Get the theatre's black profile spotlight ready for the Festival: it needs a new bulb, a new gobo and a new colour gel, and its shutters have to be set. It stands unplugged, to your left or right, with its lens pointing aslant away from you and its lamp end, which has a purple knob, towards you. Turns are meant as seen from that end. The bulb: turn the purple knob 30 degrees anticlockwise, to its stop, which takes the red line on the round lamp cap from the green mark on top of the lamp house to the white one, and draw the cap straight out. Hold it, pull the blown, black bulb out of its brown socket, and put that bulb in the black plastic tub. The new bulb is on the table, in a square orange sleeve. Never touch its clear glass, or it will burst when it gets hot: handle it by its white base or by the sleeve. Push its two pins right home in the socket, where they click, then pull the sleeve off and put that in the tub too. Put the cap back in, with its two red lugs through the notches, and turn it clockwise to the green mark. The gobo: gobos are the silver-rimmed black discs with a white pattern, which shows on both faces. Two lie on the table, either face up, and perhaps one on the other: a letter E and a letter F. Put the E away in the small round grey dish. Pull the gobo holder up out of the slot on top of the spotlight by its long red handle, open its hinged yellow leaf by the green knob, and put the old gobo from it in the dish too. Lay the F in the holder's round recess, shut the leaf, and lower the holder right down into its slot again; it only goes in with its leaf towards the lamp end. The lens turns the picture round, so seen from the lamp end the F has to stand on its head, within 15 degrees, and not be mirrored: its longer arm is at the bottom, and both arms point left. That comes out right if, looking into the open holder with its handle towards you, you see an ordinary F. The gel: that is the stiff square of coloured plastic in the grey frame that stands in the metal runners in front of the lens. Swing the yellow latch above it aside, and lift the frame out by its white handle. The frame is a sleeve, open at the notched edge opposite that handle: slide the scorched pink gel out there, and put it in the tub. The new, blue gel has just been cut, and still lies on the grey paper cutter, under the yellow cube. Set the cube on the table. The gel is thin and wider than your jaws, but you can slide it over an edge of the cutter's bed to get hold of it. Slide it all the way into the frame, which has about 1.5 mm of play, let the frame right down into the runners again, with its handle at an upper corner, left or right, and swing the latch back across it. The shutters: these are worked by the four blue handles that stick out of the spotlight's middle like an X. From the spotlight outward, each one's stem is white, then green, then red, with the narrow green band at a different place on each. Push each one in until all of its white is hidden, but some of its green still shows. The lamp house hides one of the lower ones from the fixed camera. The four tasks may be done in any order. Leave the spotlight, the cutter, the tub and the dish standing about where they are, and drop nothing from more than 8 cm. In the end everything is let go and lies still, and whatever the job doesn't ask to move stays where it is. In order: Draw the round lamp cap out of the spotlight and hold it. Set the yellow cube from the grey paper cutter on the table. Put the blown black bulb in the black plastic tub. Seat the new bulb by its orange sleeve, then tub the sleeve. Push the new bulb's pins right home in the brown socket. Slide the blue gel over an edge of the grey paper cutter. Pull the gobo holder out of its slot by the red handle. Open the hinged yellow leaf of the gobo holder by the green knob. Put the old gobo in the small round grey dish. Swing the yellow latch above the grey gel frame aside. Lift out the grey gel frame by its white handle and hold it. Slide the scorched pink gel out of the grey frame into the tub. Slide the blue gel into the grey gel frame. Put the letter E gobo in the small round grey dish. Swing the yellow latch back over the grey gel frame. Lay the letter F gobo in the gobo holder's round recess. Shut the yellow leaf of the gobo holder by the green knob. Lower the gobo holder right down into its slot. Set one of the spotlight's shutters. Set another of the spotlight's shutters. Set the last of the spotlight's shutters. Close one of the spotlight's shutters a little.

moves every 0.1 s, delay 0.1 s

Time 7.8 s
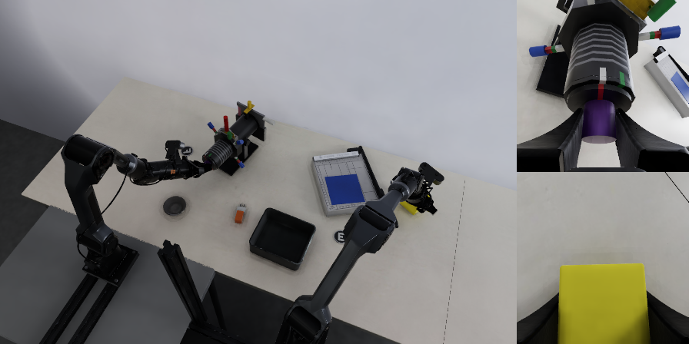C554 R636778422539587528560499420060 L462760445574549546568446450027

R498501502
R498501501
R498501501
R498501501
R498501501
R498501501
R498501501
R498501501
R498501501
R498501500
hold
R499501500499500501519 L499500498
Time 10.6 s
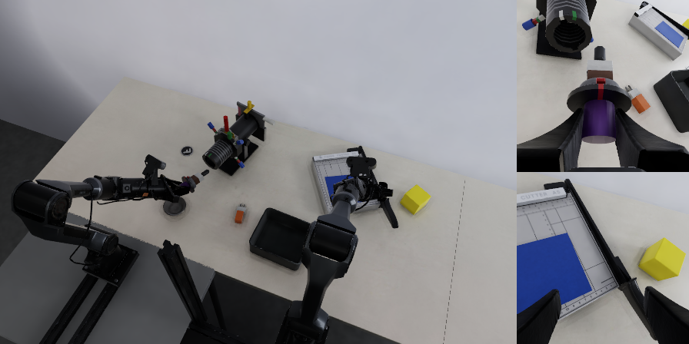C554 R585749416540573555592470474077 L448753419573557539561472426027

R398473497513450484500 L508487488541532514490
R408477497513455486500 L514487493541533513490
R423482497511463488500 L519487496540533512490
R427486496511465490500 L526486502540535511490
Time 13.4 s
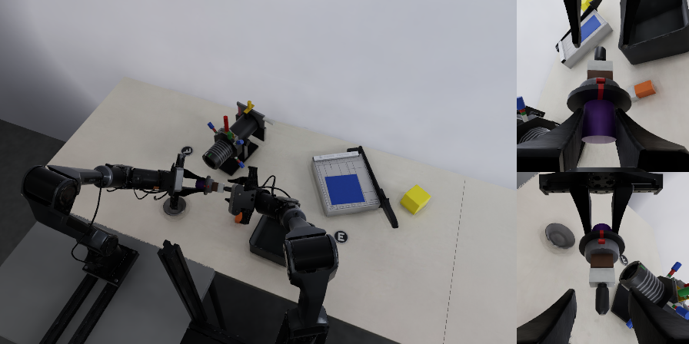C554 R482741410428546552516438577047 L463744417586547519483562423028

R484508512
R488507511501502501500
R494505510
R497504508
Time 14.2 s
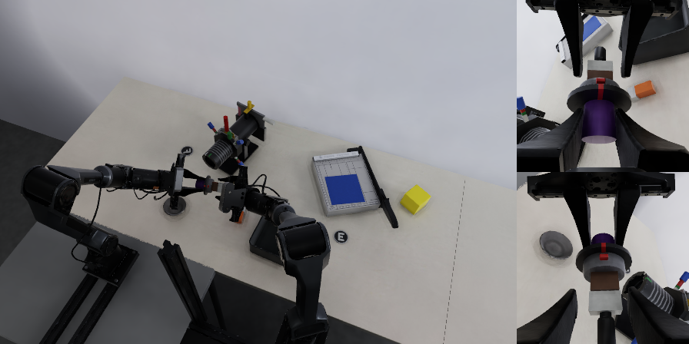C554 R475744413426543552517438577046 L463744417586547519483562423027

R504501503
R503501503
R503501502
R502500502
hold
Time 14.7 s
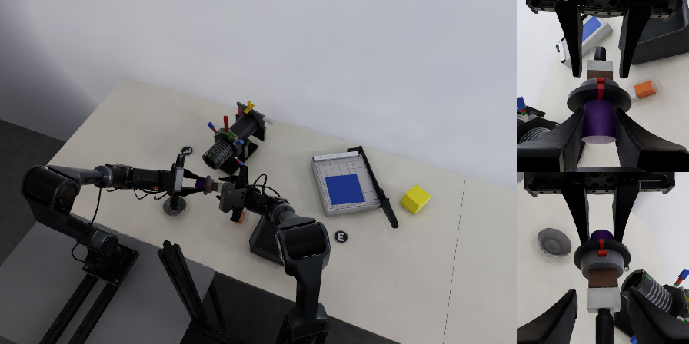C554 R476744414427544553518438576046 L463744417586547519483562423027

hold
hold
R500500500500500500460
R500500500500500500460
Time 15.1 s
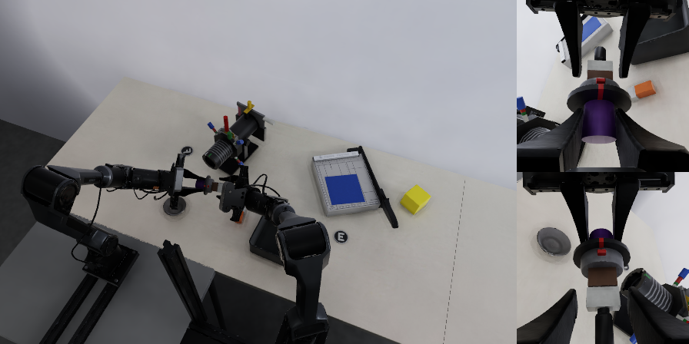C554 R476745414427544553518438576039 L463744417586547519483562423027

R500500500500499500468
R500500500500500500474
R500500499500500500474
R499500499500499500474
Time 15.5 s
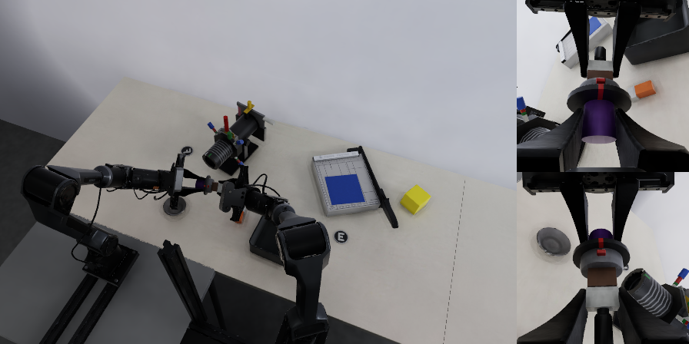C554 R476744414427544553518438576027 L463744417586547519483562423027

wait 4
R501500499
R503500498
R507500498
R511500497
R520501495
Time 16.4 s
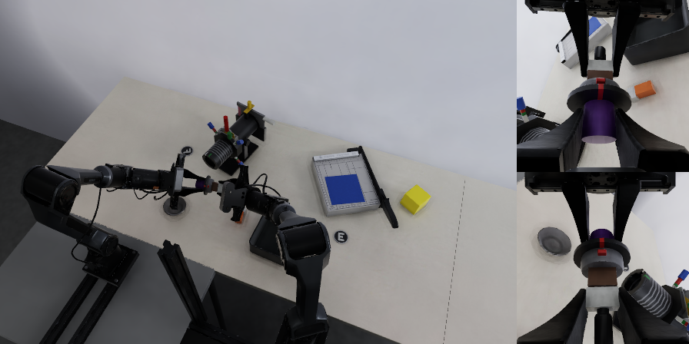C554 R476744414427544552516437576027 L463744417586547519483562423027

R527502494
R527501494
R523501494
R513499494
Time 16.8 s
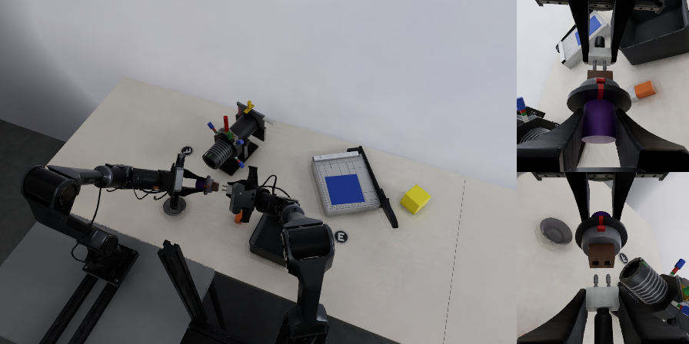C554 R483745413427544552516437576027 L463744417586547519483562423027

R507498495
R503498496
R502498497
R502498497
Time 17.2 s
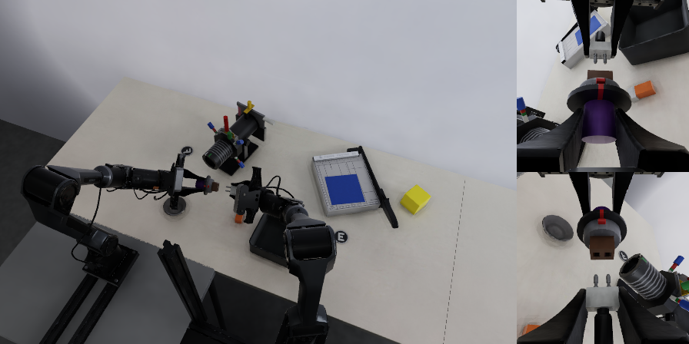C554 R485745412427544552516437576027 L463744417586547519483562423027

R502499497
R502499498
hold
hold
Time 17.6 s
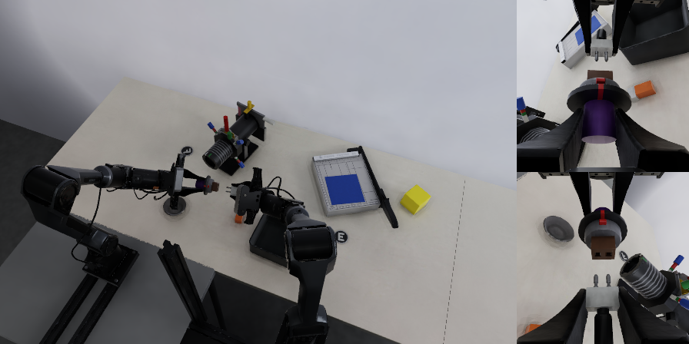C554 R486745412427544552517438576027 L463744417586547519483562423027

hold
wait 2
R505502497498509499490
R511505493496517497490
R522511487491530494490
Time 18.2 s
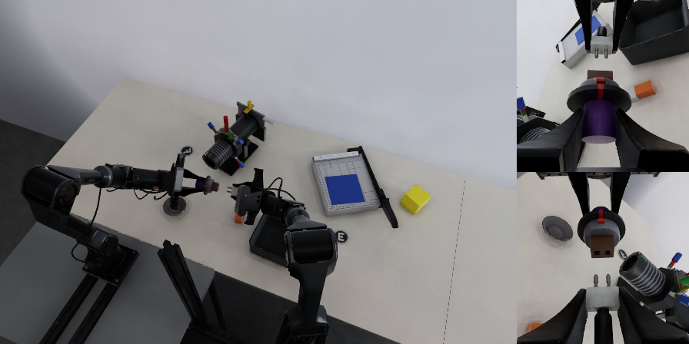C554 R487745411429544555521439576027 L463744417586547519483562423027

R529516482486538491490
R532517481482538493490
R531517481479534495490
R535520476470539500490
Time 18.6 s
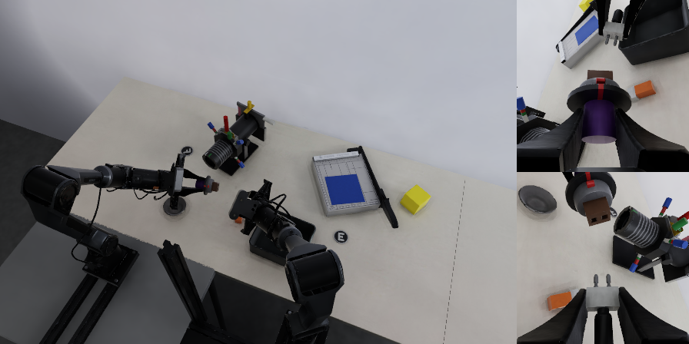C554 R495748405457557570545446571027 L463744417586547519483562423027

R539523469461546503490
R536520469459547507490
R531517471460544509490
R523513474462538513490
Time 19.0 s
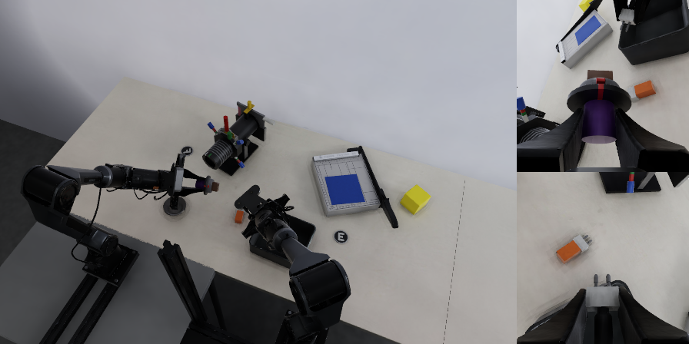C554 R508754396488584554582478552027 L463744417586547519483562423027

R520513476462536517490
R515521480467528517490
R509528483473521515490
R503539489484511509490
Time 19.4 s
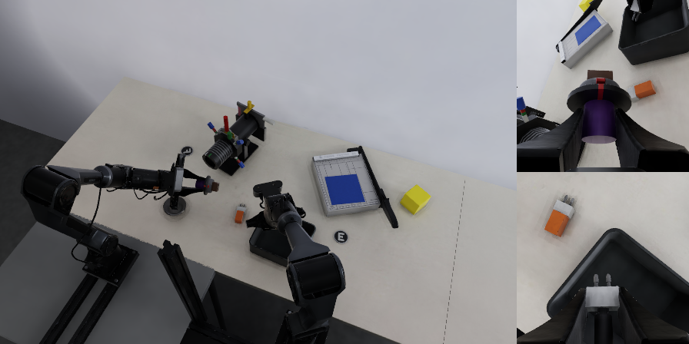C554 R514758390488595528597506523027 L463744417586547519483562423027

R500547495492504504490
R499548498497500501490
R499545499
R499532500
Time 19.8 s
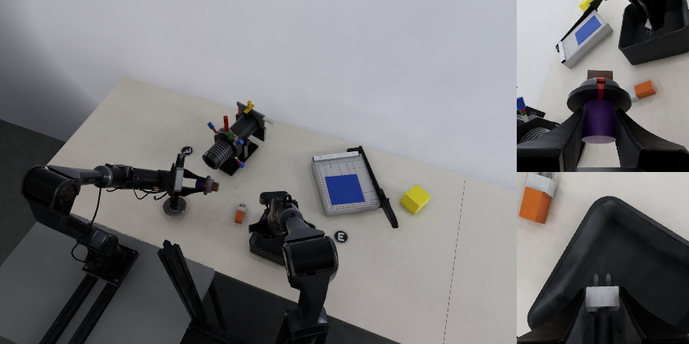C554 R514772388484597520598513515027 L463744417586547519483562423027

R499522500
R499512499
R499507498
R499505498498498499490
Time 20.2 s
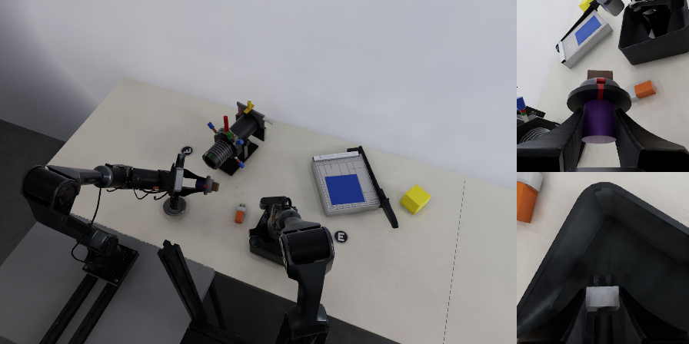C554 R514778389484596521598513514027 L463744417586547519483562423027

R499505497498498499490
R499505497498498500490
R498504498
R499503498
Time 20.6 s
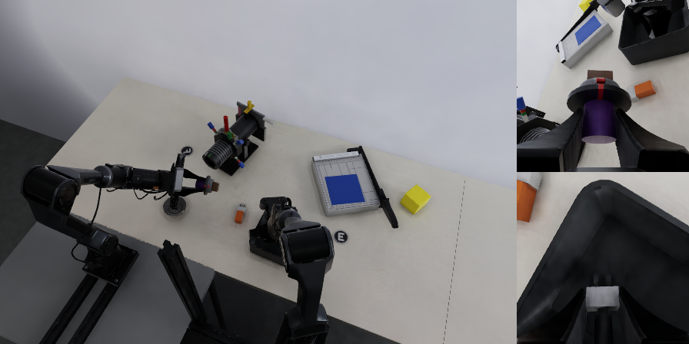C554 R514778388484597521598513515027 L463744417586547519483562423027

R499502498
hold
hold
hold
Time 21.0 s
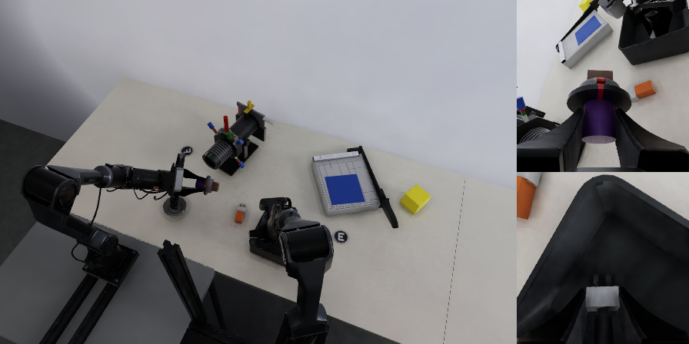C554 R514779388484597520598513516027 L463744417586547519483562423027

R499500499499500500514 L498495510502498499490
R500500499499500500513 L495489519504495499490
R500500500499500500511 L490478538507491497490
L485470551510488496490
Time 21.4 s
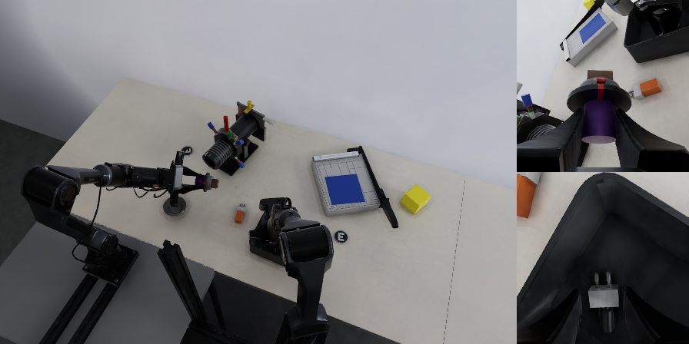C554 R514779388484597519598513516039 L462742420586546523486564424027

R500487501 L485471549509489497490
R500473501 L488477539507491498490
R498452503 L494488522504495499490
R497437503 L497496510
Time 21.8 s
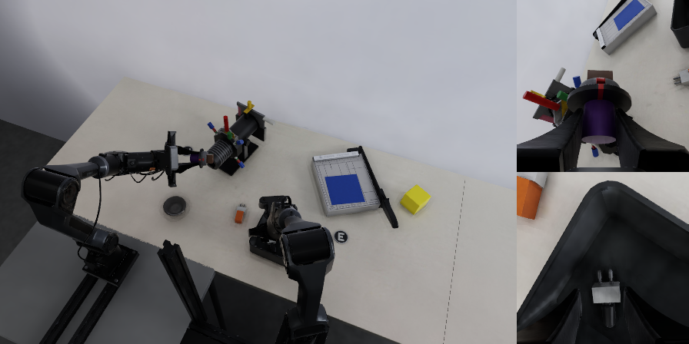C554 R514775388483597518598514516039 L458733435584539537497571430028

R479445515500506498500 L498501504
R463460525498512496500 L499501503
R447491536495520493500 L499501503
R440517540493525491500 L499501502
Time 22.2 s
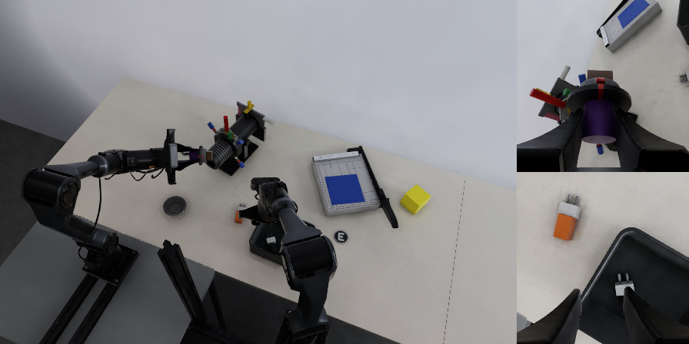C554 R505759394487597518599512509039 L458733436584539538498572431028

R451531533493524490500 L499501502
R463534525495521491500 L499501502
R482520514497512494500
R494508507499507496500
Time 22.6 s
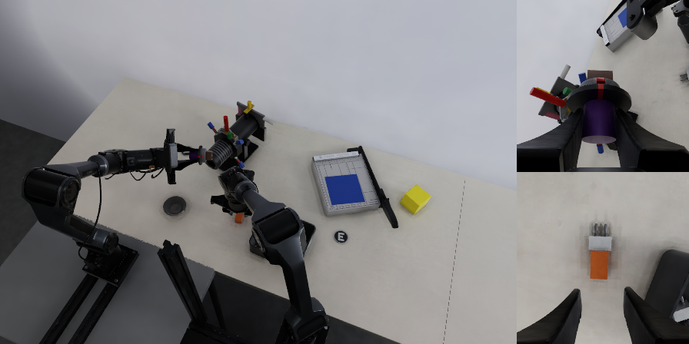C554 R489768405500599513599502485039 L458733436584539538498572431027

R501500503500502498500
R502497502
R502498502
R501498502
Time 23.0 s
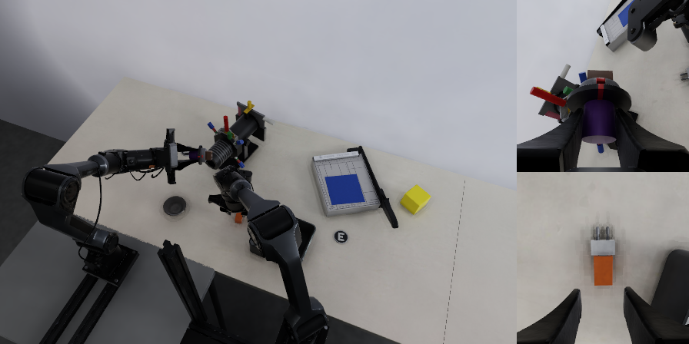C554 R488770406502599512598500481039 L457733437584539538498572431027

R501498502
hold
hold
hold
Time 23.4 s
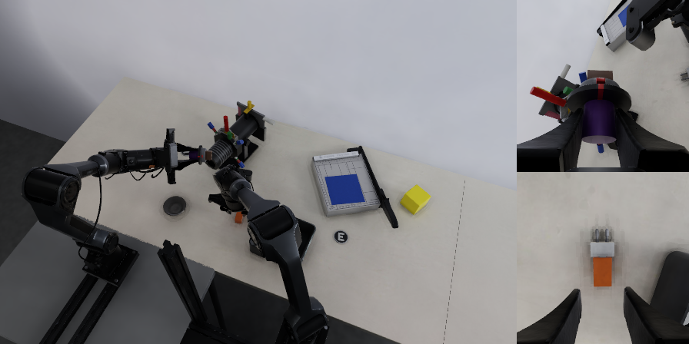C554 R488769406503599512598499481039 L457733437584539538498572431027

hold
R500507501
R500514503
R501525505501501500500
R501533507
R502531507501502500500
R502527505
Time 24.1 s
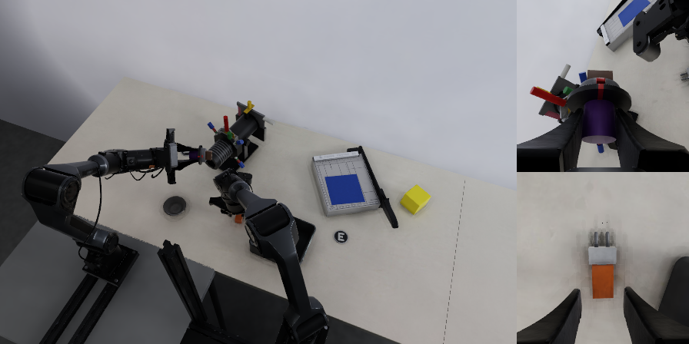C554 R488776407504599512598498481039 L457733437584539538498572431027

R503518504
R503513503
R503508502
R503505501
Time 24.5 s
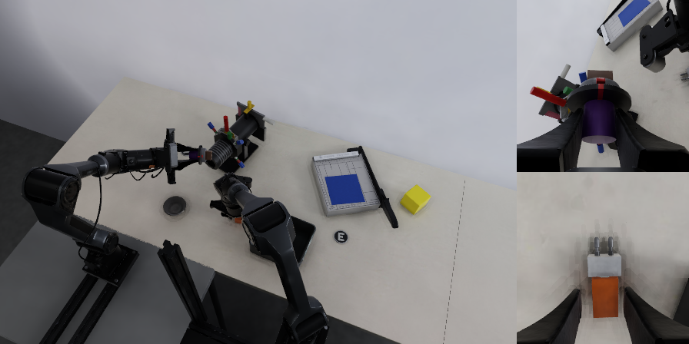C554 R488782408504599512598498480039 L457733437584539538498572431027

R503504501
R504503501
R503503501
R503503501
R503503501
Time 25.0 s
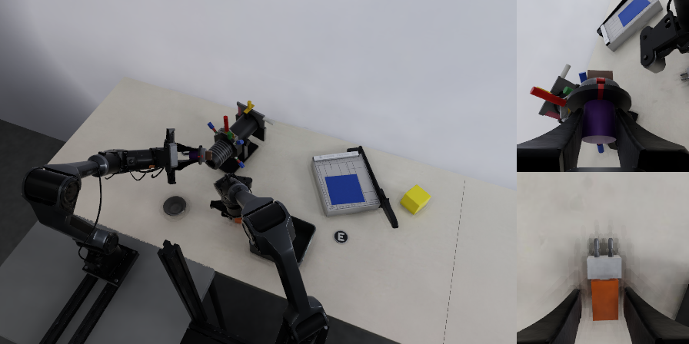C554 R488782408504599512598498480039 L457733437584539538498572431027

R502502500
hold
hold
hold
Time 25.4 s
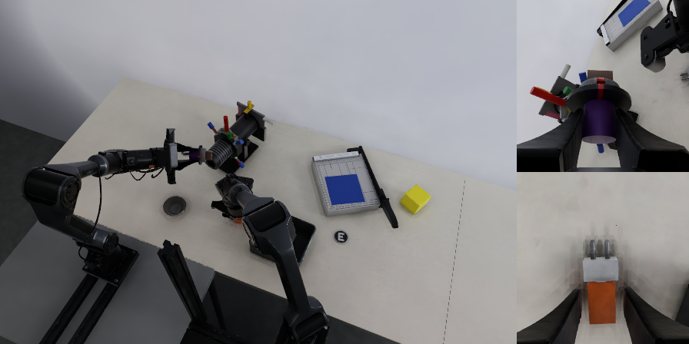C554 R489783408504599512598499479039 L457733437584539538498572431027

hold
R500500500500500500461 L503506490498503500490
R500500500500500500461 L506511480496505501490
R500500500500500500476 L512523461493509502490
R500500500500500500479 L516532444490513503490
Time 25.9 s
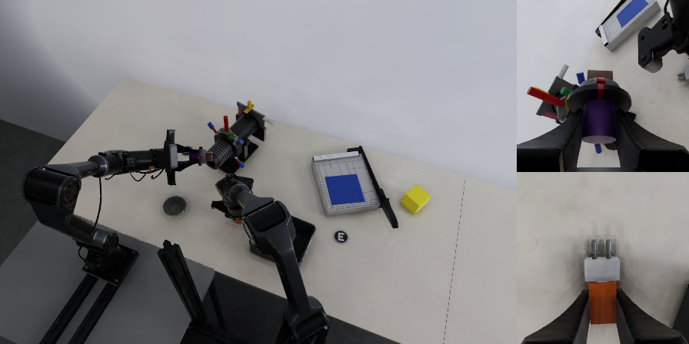C554 R489783408504599512598499479021 L458735435584540537497571429027

R500499500500500500479 L516530445490513504490
R500500500500500500479 L513523454492512503490
R500489499 L508512472495507501490
R500478498 L504507484497504501490
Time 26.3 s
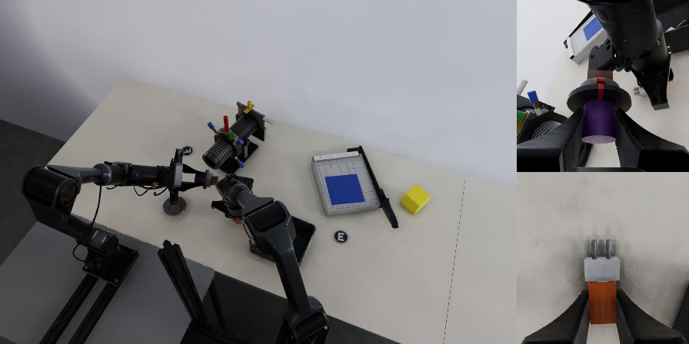C554 R489783408504599512598499479021 L462743420586546522485564424027

R504461483501493499490 L502504490
R507447469503488498490 L501503493
R511442451507478497490 L501503493
R513444439509470495490 L501503493
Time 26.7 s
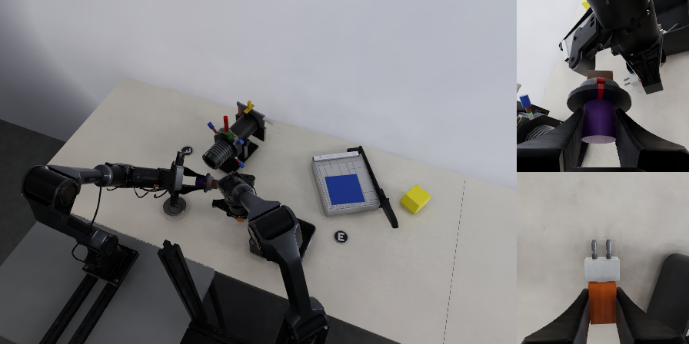C554 R491772403504599515599499485021 L463744419586547521484563424027

R513446436514463495490 L500503494
R513446440519459496490 L500502496
R511448450524457497490 L500501498
R509450458527456498490
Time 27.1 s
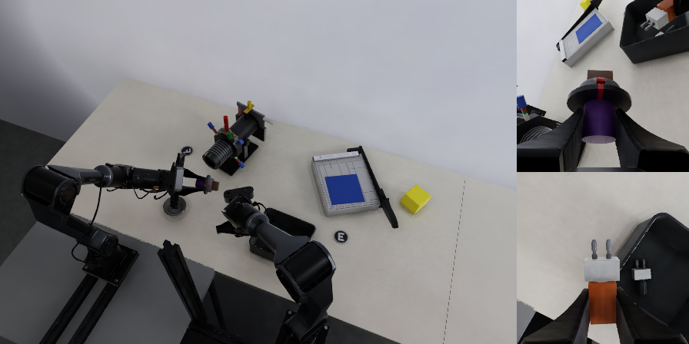C554 R497754382500595530597493523021 L463744417586547520483562423027

R507456473529456495490
R506460484530457492490
R503470508528460484490
R500478527525463477490
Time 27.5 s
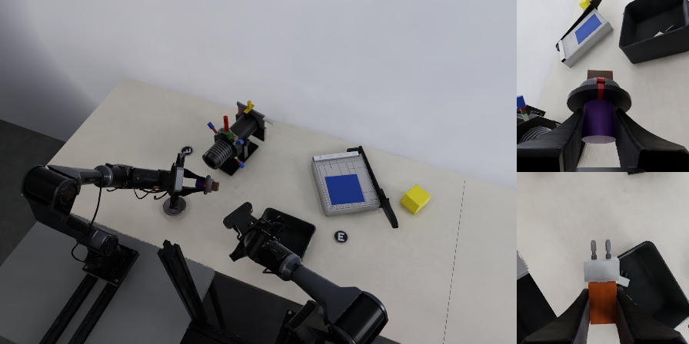C554 R501741373485583553576475560021 L463744417586547519483562423027

R495492551518468470490
R493502567512474467490
R489510577507480470490
R487515579504484474490
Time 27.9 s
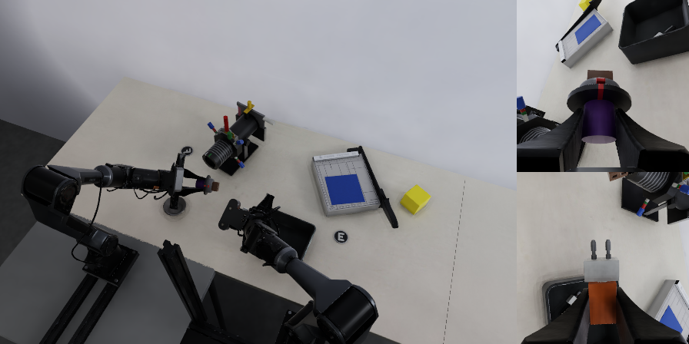C554 R501740388491578562539445574021 L463744417586547519483562423027

R481510563503489483490
R476506546502493490490
R476500526502497496490
R479496514
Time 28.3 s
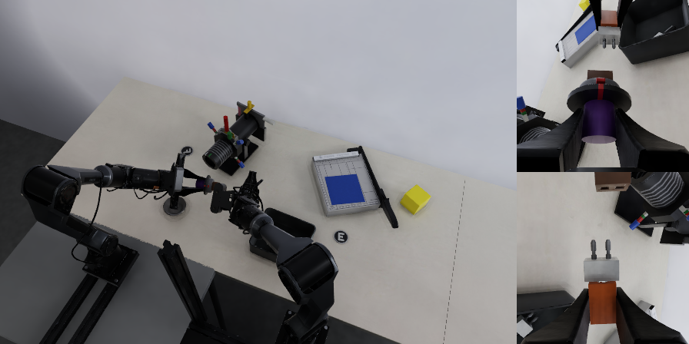C554 R496745407500578562519439577021 L463744417586547519483562423027

R486495506
R492495503
R496496502
R496496501
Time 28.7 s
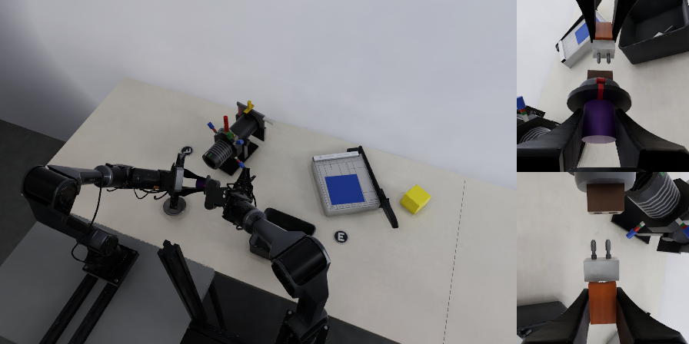C554 R492745410500578563518438577021 L463744417586547519483562423027

R497496501
R497496501
R498498500
hold
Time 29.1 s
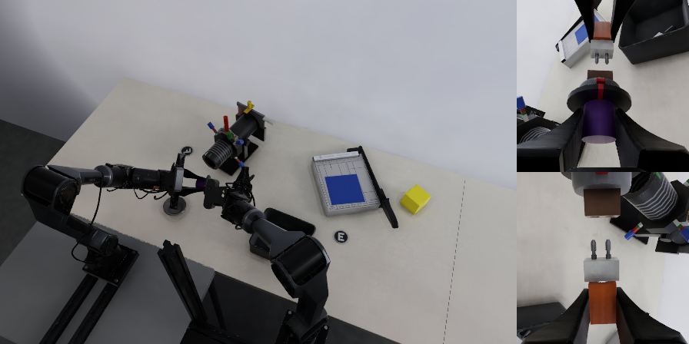C554 R492745410500577563518438576021 L463744417586547519483562423027

hold
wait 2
R499500501
R497500501
R494499503
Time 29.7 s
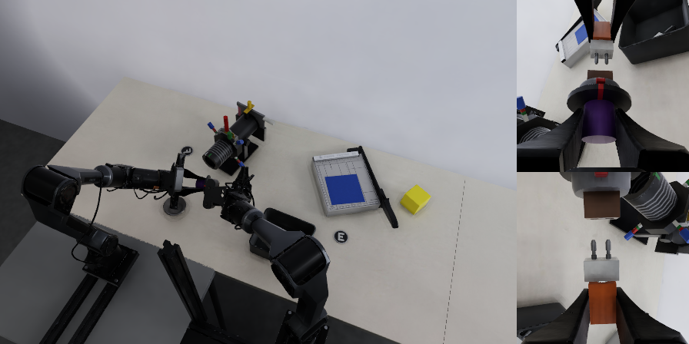C554 R491744410500577563518438576021 L463744417586547519483562423027

R492499503
R493499503
R494500502
R497500501
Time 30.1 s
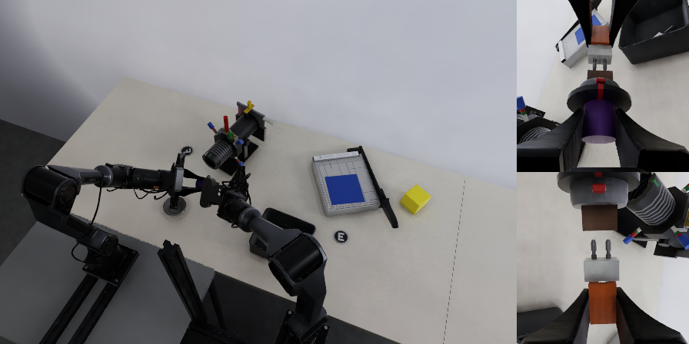C554 R489744411500577564518437576021 L463744417586547519483562423027

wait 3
R499500500
R498500500
R497501501
R496501501
